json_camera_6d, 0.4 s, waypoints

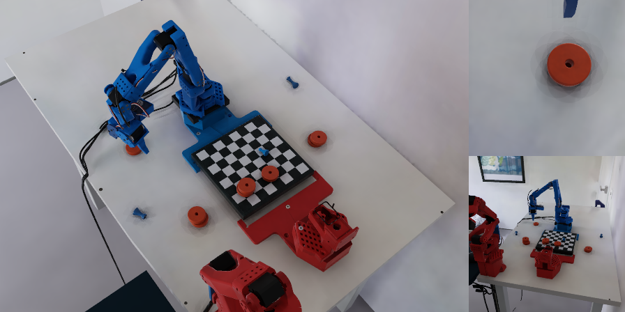R -212 -27 1070, 3 57 82, -82 -45 35, 43. Camera 931, 1 -57 -82
{"arm": {"position": [-0.212, -0.027, 1.070], "rotation": [-0.573, 0.684, -0.453, -0.819, -0.454, 0.350], "gripper": 0.043}}

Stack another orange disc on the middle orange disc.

{"arm": {"position": [-0.227, -0.046, 1.092], "rotation": [-0.635, 0.634, -0.442, -0.773, -0.508, 0.381], "gripper": 0.044}}
